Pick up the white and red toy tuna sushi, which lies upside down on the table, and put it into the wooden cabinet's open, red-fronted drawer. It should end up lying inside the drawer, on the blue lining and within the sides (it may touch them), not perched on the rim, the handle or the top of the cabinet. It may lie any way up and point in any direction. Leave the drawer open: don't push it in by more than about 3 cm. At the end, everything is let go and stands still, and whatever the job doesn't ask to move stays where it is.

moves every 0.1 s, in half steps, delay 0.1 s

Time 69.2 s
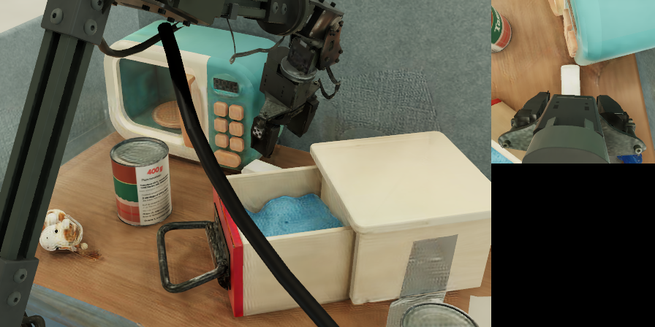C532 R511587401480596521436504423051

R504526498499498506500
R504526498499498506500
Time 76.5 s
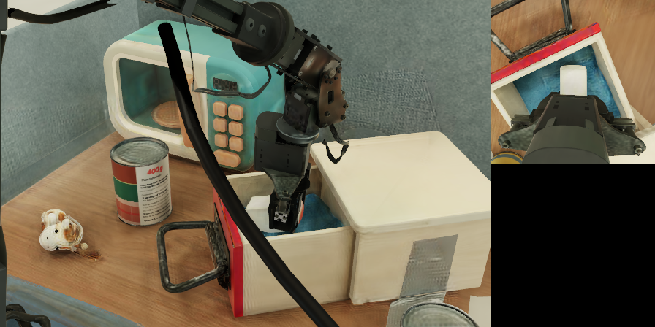C532 R512589368493600505477504403027

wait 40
R500500500500498500514
R500500500500498500513
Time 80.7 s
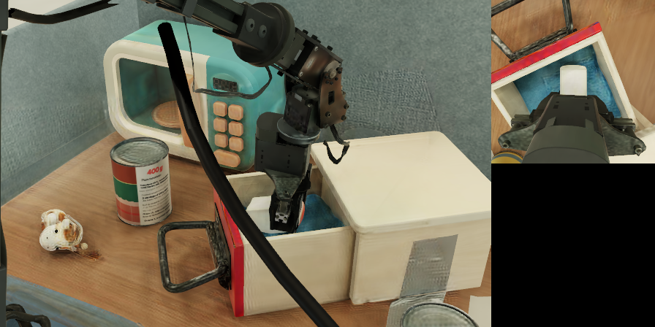C532 R512590368493600505477504403027

R500500500500498500511
R500494500
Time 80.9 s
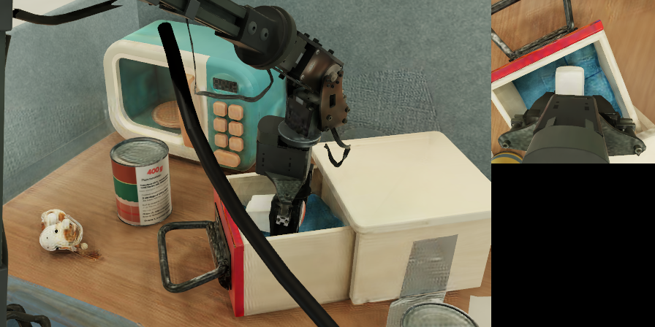C532 R513590368493600505477503403037

R498496500
R498496500
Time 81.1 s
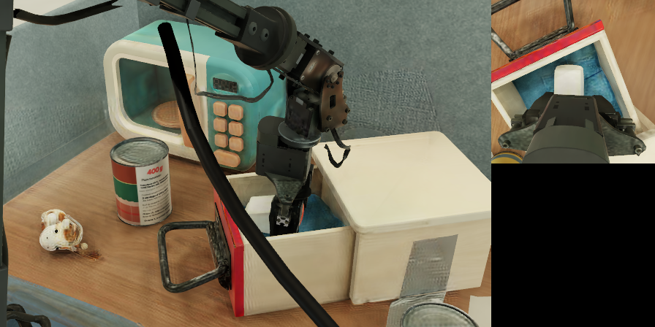C532 R513590368493600505477503403038

R500454502
R500416500
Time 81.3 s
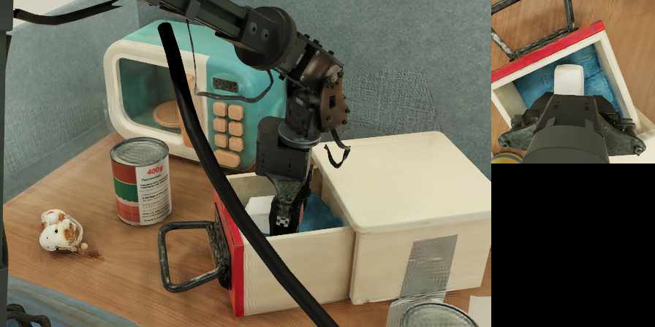C532 R512590368492600504478502403038

R502392502502502498513
R505382509507502495513
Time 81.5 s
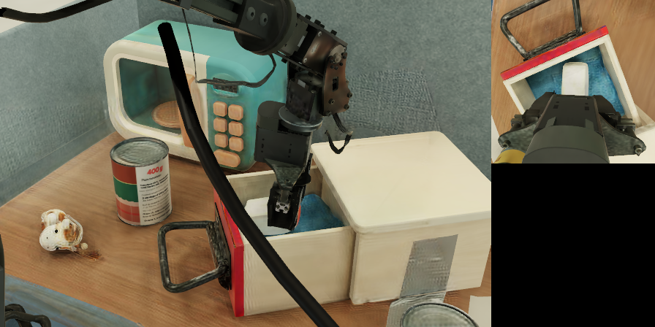C532 R512584366491600501479499402041

R501426508505500494507
R501466506505500494500
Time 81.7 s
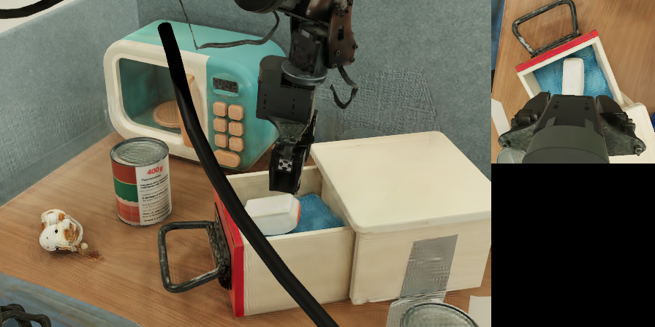C532 R512574367492600503478501402050

R498484504
R497488506
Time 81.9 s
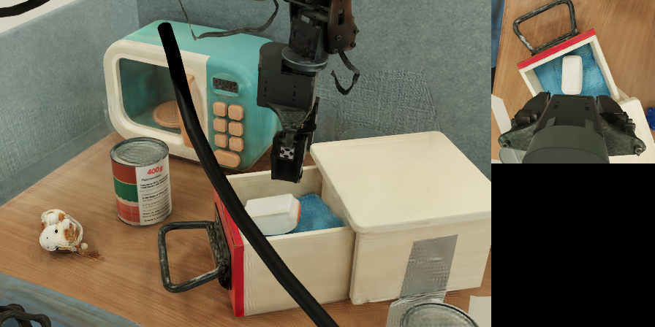C532 R513573367493600503478501402050

R497488506
R498488504
R498490504
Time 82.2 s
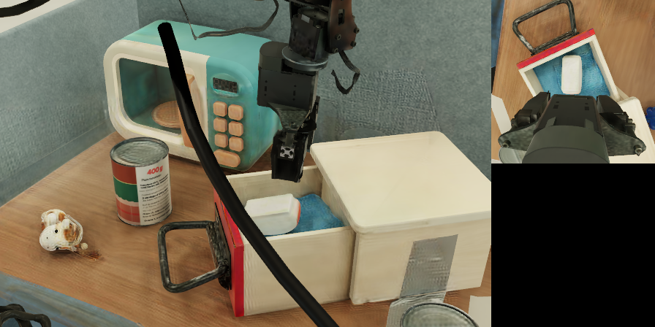C532 R513572367493600503478502402050

R498494502
R498496502
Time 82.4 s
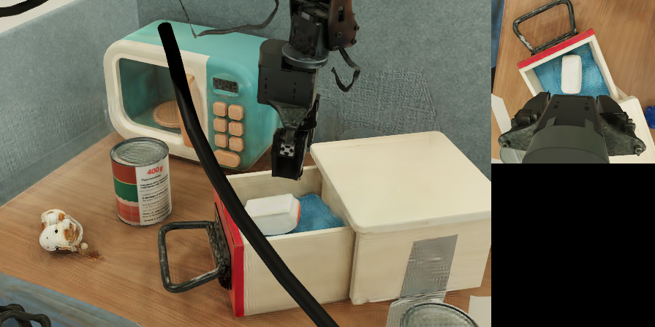C532 R513572367493600504478502402050

hold
hold
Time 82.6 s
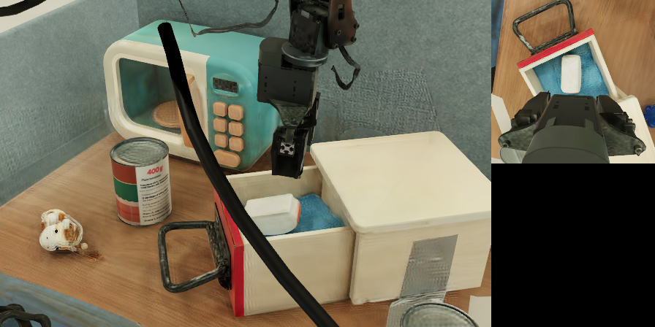C532 R513571367493600504478502403050

hold
hold
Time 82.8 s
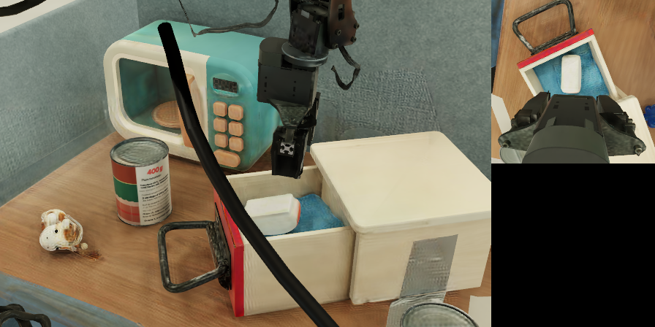C532 R513571367493600504478502403050

hold
hold
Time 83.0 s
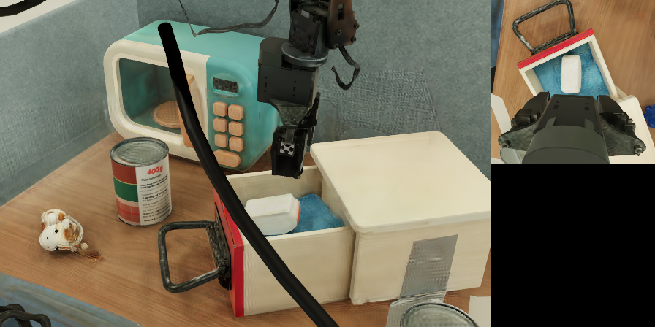C532 R513571367493600504478502403050

hold
hold
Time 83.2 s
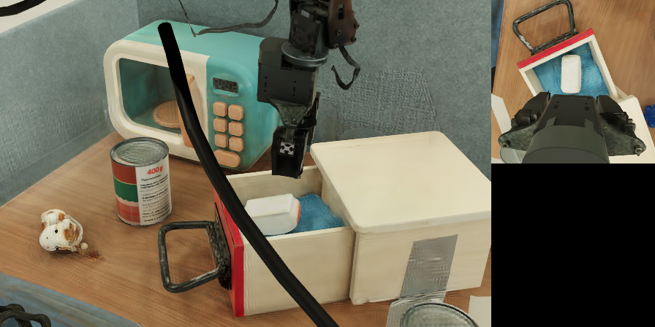C532 R513571367493600504478502403050

hold
hold
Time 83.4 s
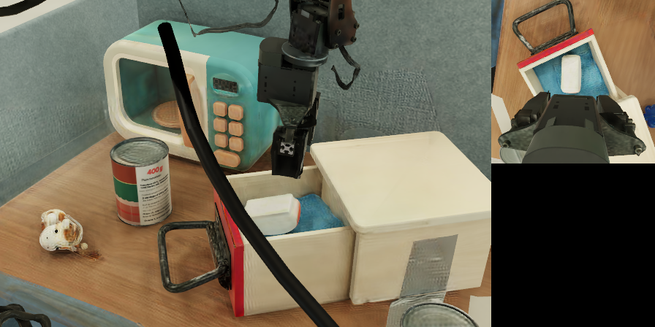C532 R513571367493600504478502403050

hold
hold
